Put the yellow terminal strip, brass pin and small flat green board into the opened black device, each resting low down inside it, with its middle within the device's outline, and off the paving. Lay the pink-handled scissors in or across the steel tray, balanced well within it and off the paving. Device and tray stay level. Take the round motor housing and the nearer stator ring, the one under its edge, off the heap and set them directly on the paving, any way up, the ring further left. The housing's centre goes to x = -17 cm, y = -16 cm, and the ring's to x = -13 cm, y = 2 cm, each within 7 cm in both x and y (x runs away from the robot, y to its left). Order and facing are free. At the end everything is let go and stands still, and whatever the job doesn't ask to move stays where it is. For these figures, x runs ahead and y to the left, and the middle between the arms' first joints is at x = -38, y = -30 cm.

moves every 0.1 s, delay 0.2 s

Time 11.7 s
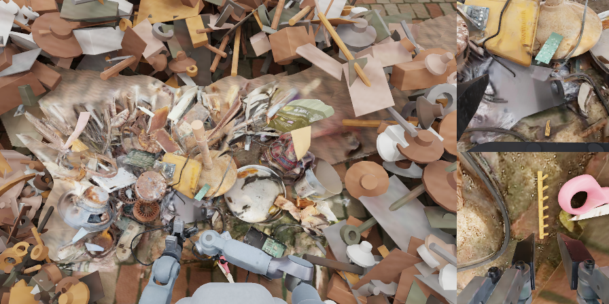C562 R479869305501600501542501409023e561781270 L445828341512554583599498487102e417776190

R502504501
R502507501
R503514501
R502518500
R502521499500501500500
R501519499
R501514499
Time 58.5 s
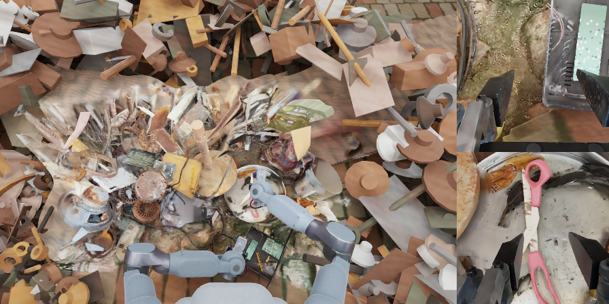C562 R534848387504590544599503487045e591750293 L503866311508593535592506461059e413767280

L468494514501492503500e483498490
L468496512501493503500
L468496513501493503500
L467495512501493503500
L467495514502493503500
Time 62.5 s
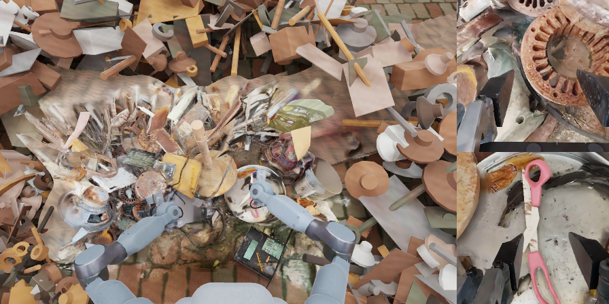C562 R534848387504590544599503487045e591750293 L385852352440576526577545545059e384749272

L496498504501499500500
L497498503
L500499502e501496505
L501499502e501496505
L500499502
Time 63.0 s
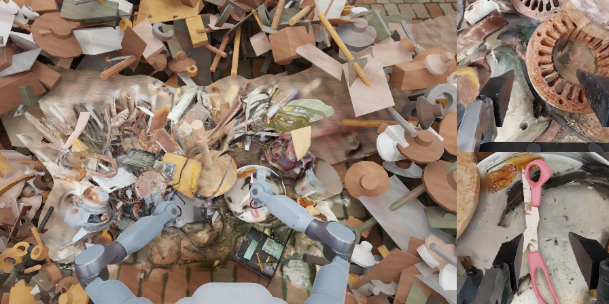C562 R534848387504590544599503487045e591750293 L383852353440576525576545546059e384749272

hold
hold
hold
hold
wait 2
L498502501
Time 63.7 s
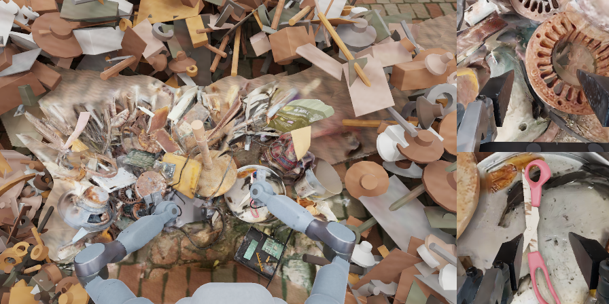C562 R534848387504590544599503487045e591750293 L383852353440576526576545546059e384748273

L495505501499500501500
L490511503498499501500
L487516505
L484516505
L485515503
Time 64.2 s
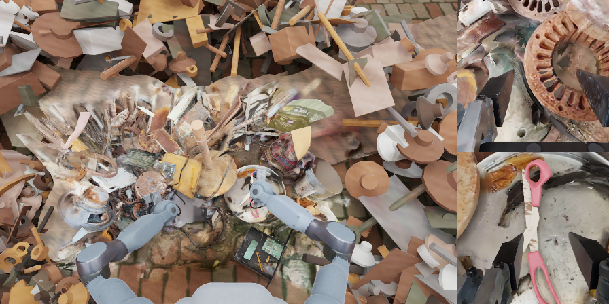C562 R534848387504590544599503487045e591750293 L380856355440576524576546546059e386749274

L489513501
L491511501
L492509501
L494508500
L494507499
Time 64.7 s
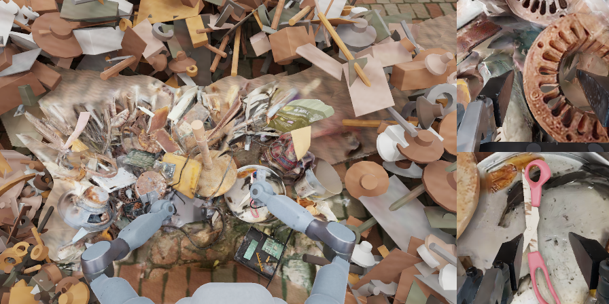C562 R534848387504590544599503487045e591750293 L375862357439576524576546547059e388751275

L496507500
L495507500
L496507500
L496505499
L498503499499500501460
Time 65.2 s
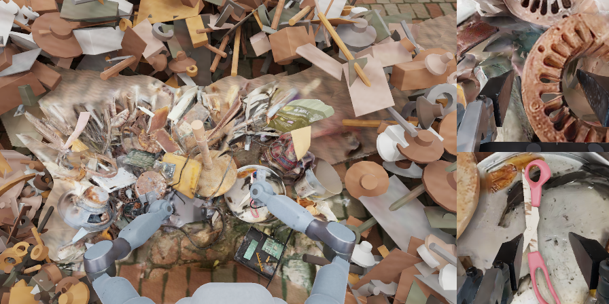C562 R534848387504590544599503487045e591750293 L373864357439576524576546547059e389752276

L500502499499500501460
L501501499499500500460
L500500499499500500460
L500500499499500500460
L500500499500500500460
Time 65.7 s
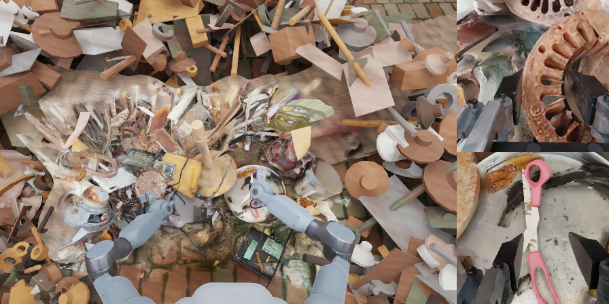C562 R534848387504590544599503487045e591750293 L372865357439576523575547546040e390752276

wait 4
L501498499
L502497499
L504493498
L506489497
L509486495
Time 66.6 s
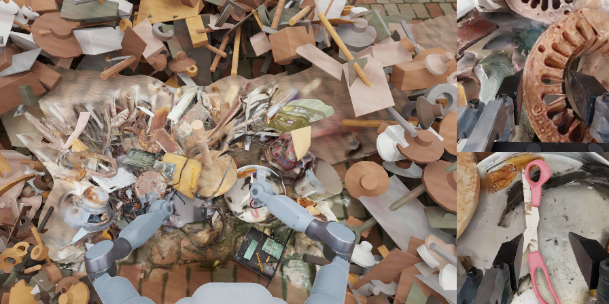C562 R534848387504590544599503487045e591750293 L373864356439576523575547546038e389752276

L511484493501500500463
L515482492501500500463
L518482491501500500463
L520482487
L520481485
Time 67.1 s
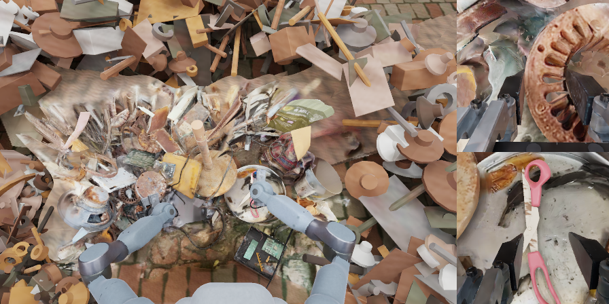C562 R534848387504590544599503487045e591750293 L379859350439576522575548545037e385750273

L520481481502501499490
L520482480502502498490
L520488476503505495490
L519492474504507492490
L518496471504509490490
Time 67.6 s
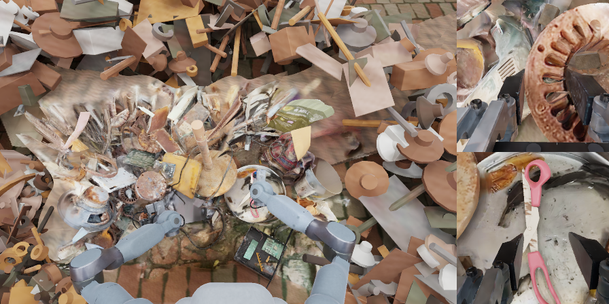C562 R534848387504590544599503487045e591750293 L389852339442577525578544544037e379746266

L518497471504510490490
L517500471504510490490
L516503470504510490490
L513509471503510490490
L510514472503509489490
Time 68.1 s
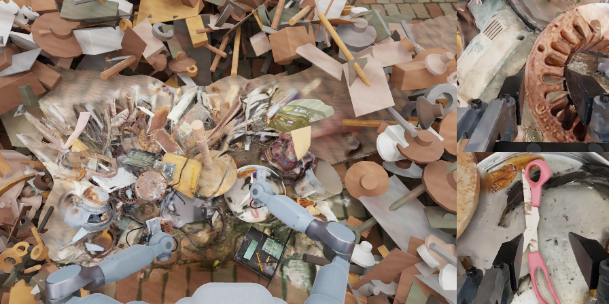C562 R534848387504590544599503487045e591750293 L397854323461584538590527533037e369737253

L507516473504509489490
L505517472504509490490
L506519471503509491490
L506519472503509490490
L504519475503508491490
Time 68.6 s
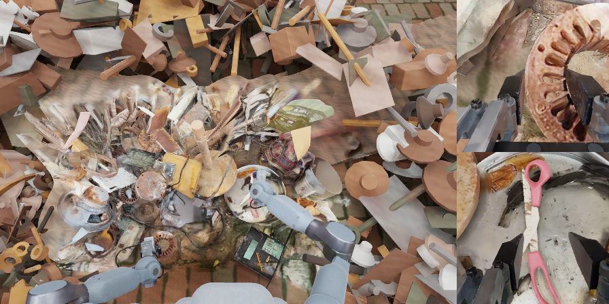C562 R534848387504590544599503487045e591750293 L402863309485586548598508518037e364730244

L501518479503507493490
L500511489502504496490
L499511495
L501512499503501499490
L504513498502502498490e503512496
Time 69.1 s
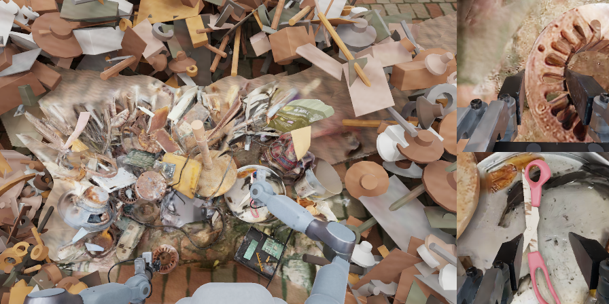C562 R534848387504590544599503487045e591750293 L403871299497586551600498509037e363729240

L502511498
L500508503
L502505506
L503505505
L502504505
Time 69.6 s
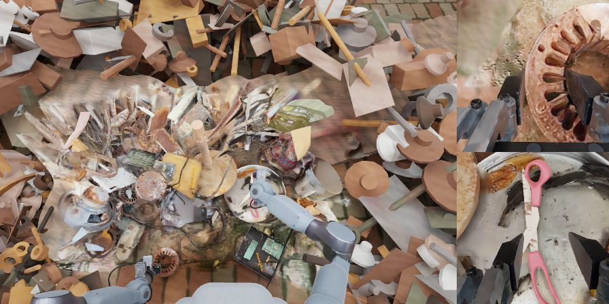C562 R534848387504590544599503487045e591750293 L403878296499586551600496508037e364734239

L502504504
L502504503
L503503503
L503500504501500499519
L503498506502500499519
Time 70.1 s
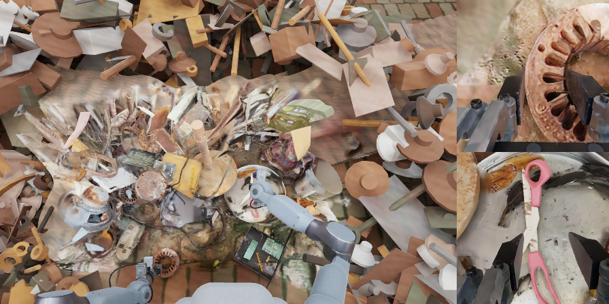C562 R534848387504590544599503487045e591750293 L403881295499586551600496508037e365736240

L502498506502500499518
L501499502500500500506
hold
L501499502
hold
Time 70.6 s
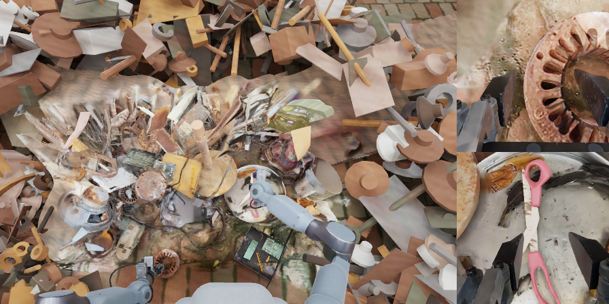C562 R534848387504590544599503487045e591750293 L404881297500585552600496508055e365736240

hold
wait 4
L500493500
L500486500
L501476505502499498519
L502470510504498495519
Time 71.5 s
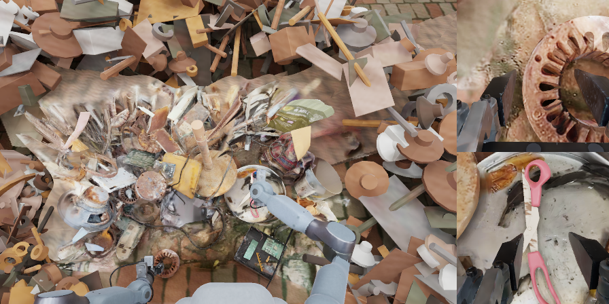C562 R534848387504590544599503487045e591750293 L403878297499585552600496508055e365734239

L503471519507495492514
L503476524508493490500
L504479526509493489500
L500480526509493489500
L499481526509493489500
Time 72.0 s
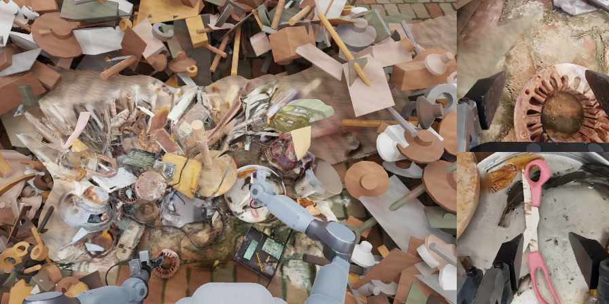C562 R534848387504590544599503487045e591750293 L405865307506578562597480516074e362727238

L498481527509492490500
L499481527509492489500
L500481527510493489500
L499482527510493490500e501507492
L500482526509492489500e502509491
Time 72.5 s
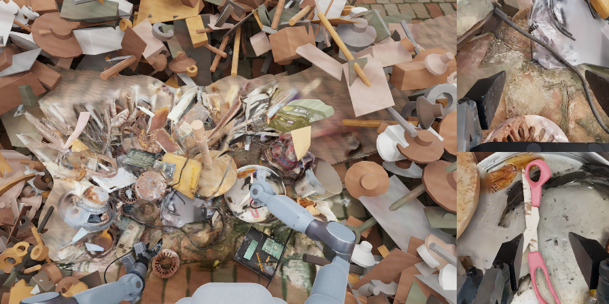C562 R534848387504590544599503487045e591750293 L405855321511564576588458523074e362727237

L499482526509492489500
L498483527509492489500
L494489528509492489500
L489493529510493489500
L484497529510492490500
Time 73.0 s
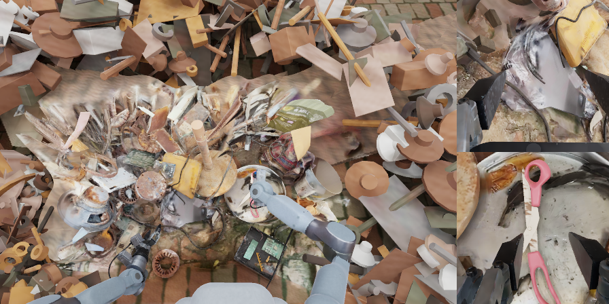C562 R534848387504590544599503487045e591750293 L405846335511548587573437526074e364733234

L481500529509492490500e512529490
L483501528508493490500e513530489
L480501524507492492500
L484501517506494494500
L490501514505496495500
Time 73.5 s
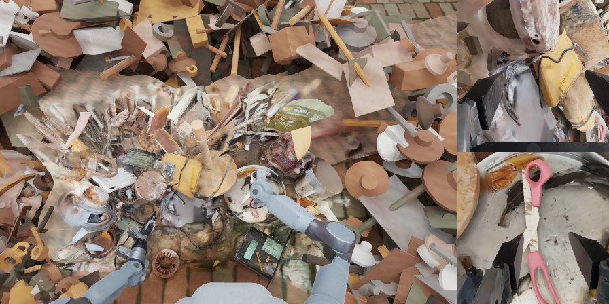C562 R534848387504590544599503487045e591750293 L398845350506532595557421523074e369744232

L490501512504496496500
L492500511503497496500
L493500510503498497500
L494500508503498498500e507511496
L496500505502498498500e506509495
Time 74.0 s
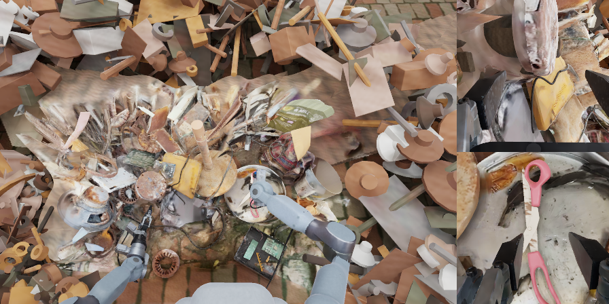C562 R534848387504590544599503487045e591750293 L395845356503525597549415520074e373751232

L495501504501498498500
L495501505502498498500
L496500506502498498500
L497500504
L497499502
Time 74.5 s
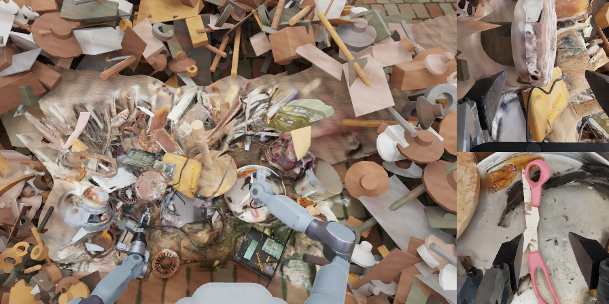C562 R534848387504590544599503487045e591750293 L393845359501522598545413519074e375755232

hold
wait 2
L499502503
L498504506
L497508513501500499500
L495512517
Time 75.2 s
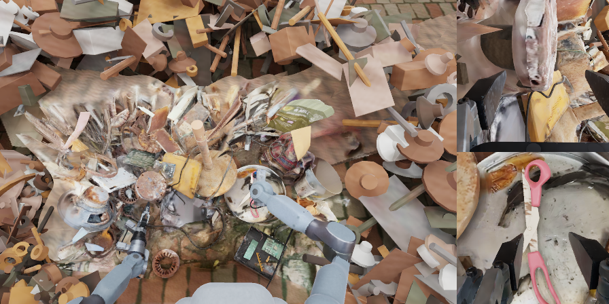C562 R534848387504590544599503487045e591750293 L392845360500521598544412519074e377757233

L494512521500500499500
L494511522
L497508523
L499507520
L499504515
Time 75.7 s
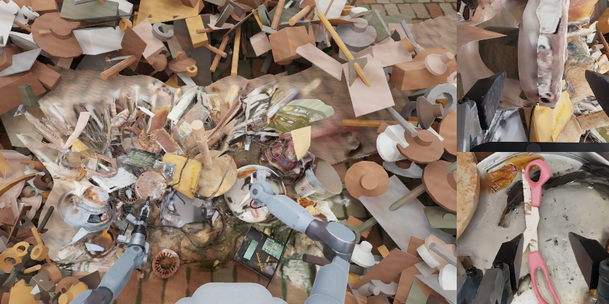C562 R534848387504590544599503487045e591750293 L391850370501520598542411518074e382762239

L499504511
L501505509
L501504508
L501504507
L500503507
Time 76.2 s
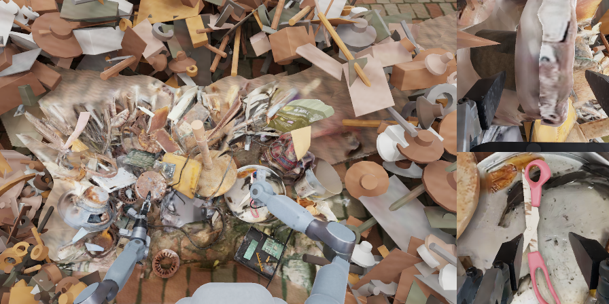C562 R534848387504590544599503487045e591750293 L390851377501520598542411518074e386765244

L501504507
L501504506
L501503504
L501502502499501500460
L501502500499501500460
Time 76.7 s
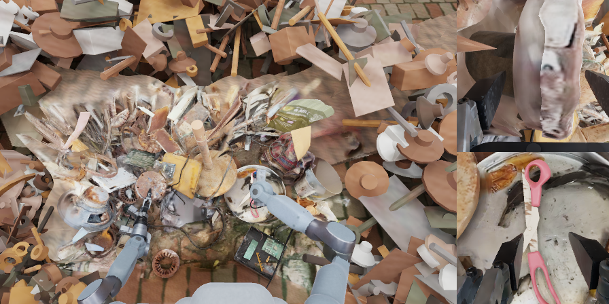C562 R534848387504590544599503487045e591750293 L390852380501520598542411518074e388767247

L500501499500500501460e502503497
L499501499500500501460e502503496
L499502499500499500460
L499502499499500500460
L499502499
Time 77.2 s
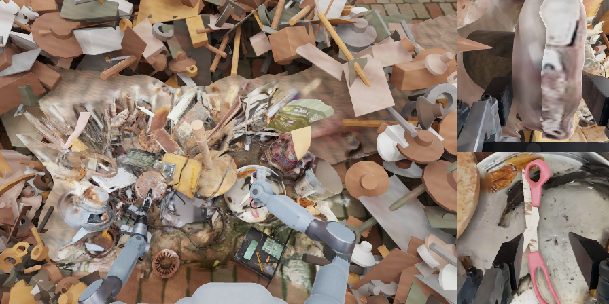C562 R534848387504590544599503487045e591750293 L391852380501520598543411518055e388767247

hold
hold
hold
hold
hold
hold
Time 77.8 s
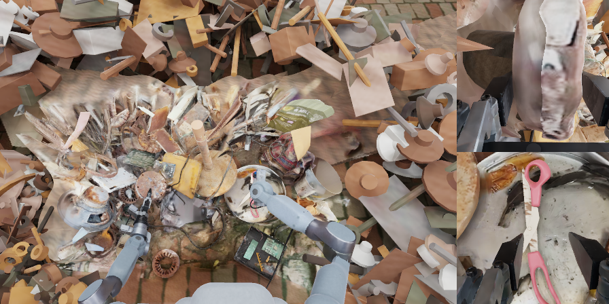C562 R534848387504590544599503487045e591750293 L391852380502521598543411518055e388767246

hold
L500499499
L500498499
L502492498
L503487498
L504480497
L505474497502500500460
L509473493502501499460
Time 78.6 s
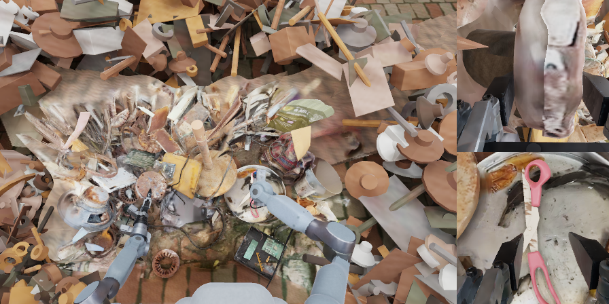C562 R534848387504590544599503487045e591750293 L391850379501523597543412520051e384764244

L514475490501503499460
L520480484500505498460
L525480483501506497460
L529483481501507497460
L529486480500508497490
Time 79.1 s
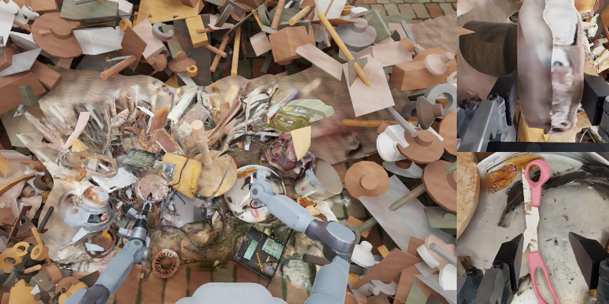C562 R534848387504590544599503487045e591750293 L397844370506527596542412522048e377757237

L528485480500508497490
L527484481500508497490e491489487
L529485480500508497490e492490487
L528484481500507496490
L525485481500507496490
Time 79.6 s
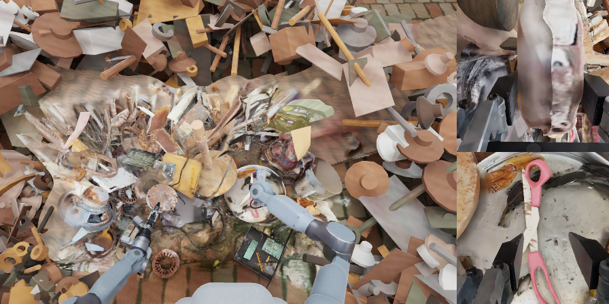C562 R534848387504590544599503487045e591750293 L409845356519532593542412522048e372750232

L525487480500507497490
L525491478500508497490
L526493477500508496490
L524494477500508496490
L523494476500508496490
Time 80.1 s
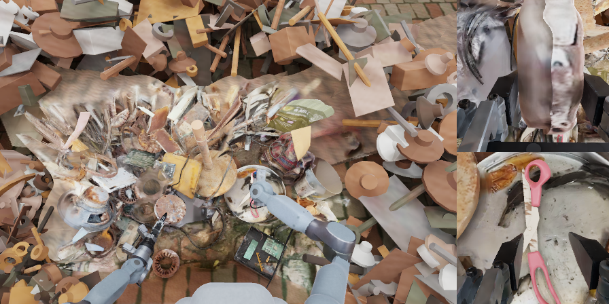C562 R534848387504590544599503487045e591750293 L419845343530537588541412523048e369745228

L523494476500507496490
L523494477500507496490e498496492
L524495476500508496490e499497492
L523494478500507496490
L522493479500507496490
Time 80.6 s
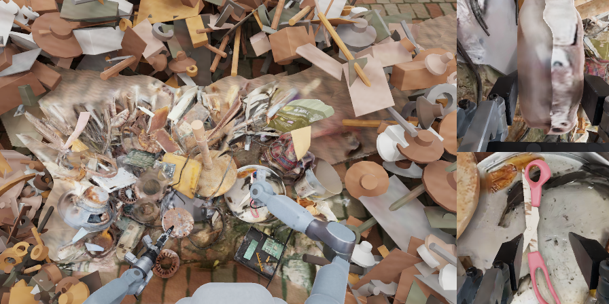C562 R534848387504590544599503487045e591750293 L429850328542541581540411524048e368742225

L524494477500507495490
L524495476500508495490
L524496476499508496490
L523496476499507496490
L523496476499507496490
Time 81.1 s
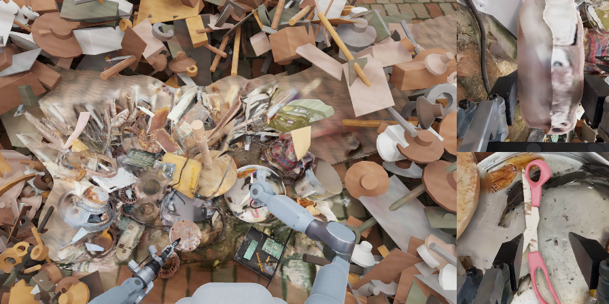C562 R534848387504590544599503487045e591750293 L438852314553543573539411524048e367741223

L525495475499507495490
L525495475499507495490
L524495475499507495490e502503493
L525496475499507495490e503504492
L524496477499507494490
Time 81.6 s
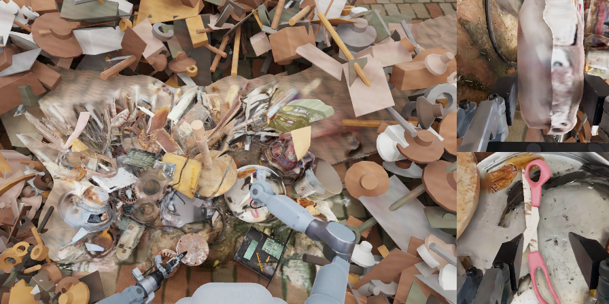C562 R534848387504590544599503487045e591750293 L447856299562546563539412526048e367741222

L523495478499506494490
L521499479499506496490
L520501481500505496490
L515498492501503496490
L510501499502501496490
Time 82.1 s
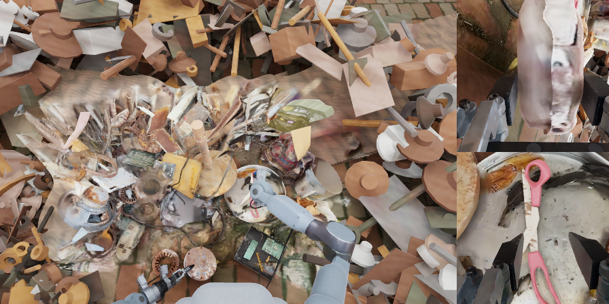C562 R534848387504590544599503487045e591750293 L455860285570546554538411526048e369743220

L509504501502501497490
L509503501502501497490
L508501502502500497490
L508500504502500497490
L508499504502500498490
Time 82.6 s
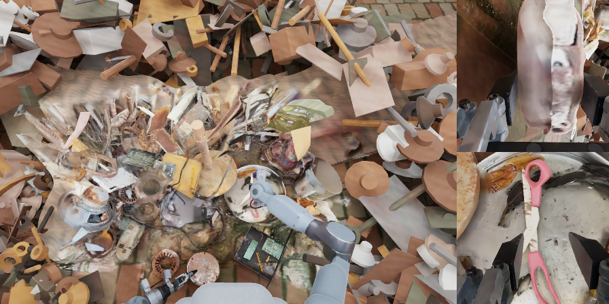C562 R534848387504590544599503487045e591750293 L457865282571546553538411526048e371748219

L508498505502500497490
L507497505503500497490
L507497504503500497490
L507497504502500498490
L507497505
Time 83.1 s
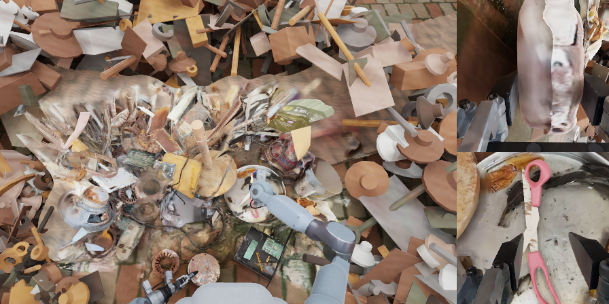C562 R534848387504590544599503487045e591750293 L458869281572545553537411526048e373751219

L506496505
L506496504
L505496504
L505496504
L505496504
L505496504
L505496504
L505496504
L505497504501500498538
L505499503501500498538
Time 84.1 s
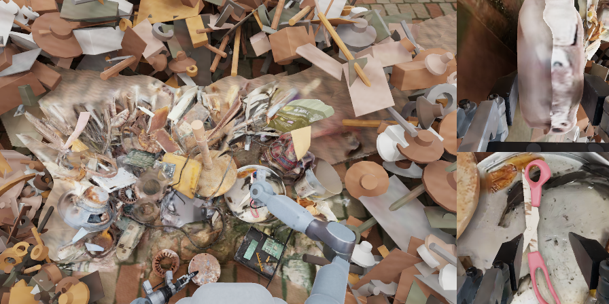C562 R534848387504590544599503487045e591750293 L458869282572545553537411526048e374752219

L504502503501501498533
L503505502502501499514
L500506502
L499505501
L495502498
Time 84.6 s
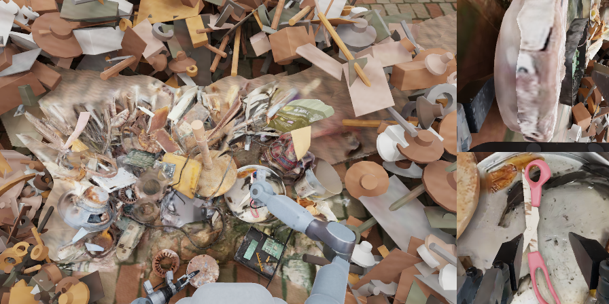C562 R534848387504590544599503487045e591750293 L458873281572545553537411525085e375754218

L491499495
L488495492
L485492490
L484484489
L484478489
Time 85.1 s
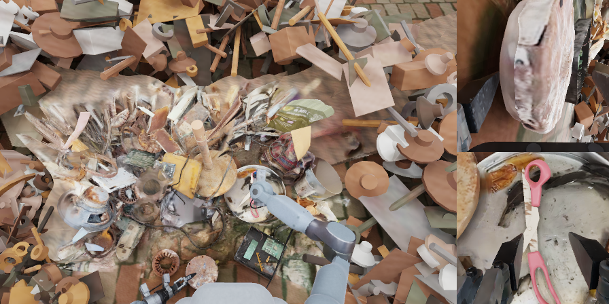C562 R534848387504590544599503487045e591750293 L452874278572545553537410525085e375752218

L487470491
L488465491
L493457494
L497453495
L502461497e487468502
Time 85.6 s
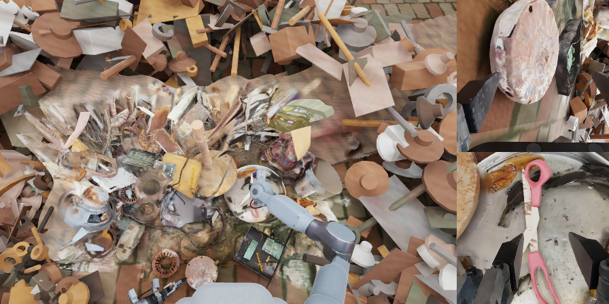C562 R534848387504590544599503487045e591750293 L444860272572545554537411525085e368740218

L504471498e492478500
L504484500
L503493502
L503497502
L503497502
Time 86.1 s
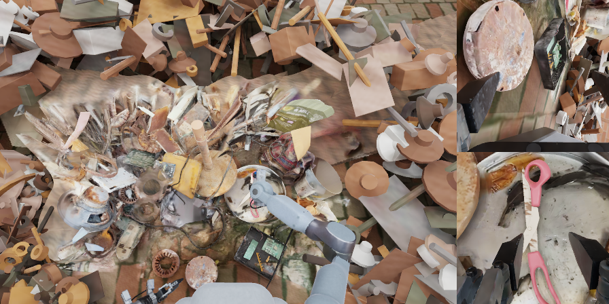C562 R534848387504590544599503487045e591750293 L443850271572544553537410525085e363729219

L503497502
L502497502
L502497501
L501498501
hold
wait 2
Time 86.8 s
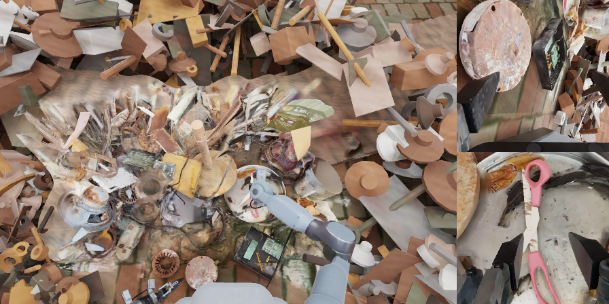C562 R534848387504590544599503487045e591750293 L444849272572543554536410524085e363729219

hold
hold
hold
hold
hold
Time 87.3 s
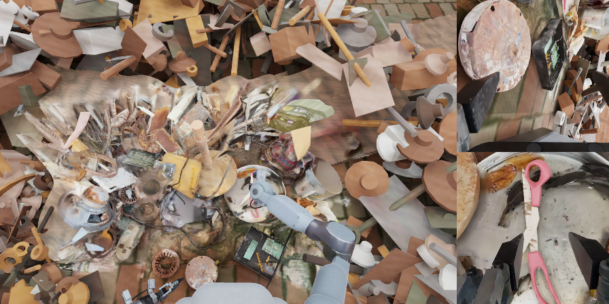C562 R534848387504590544599503487045e591750293 L444849272573543554536410524085e363729219

hold
hold
hold
hold
hold
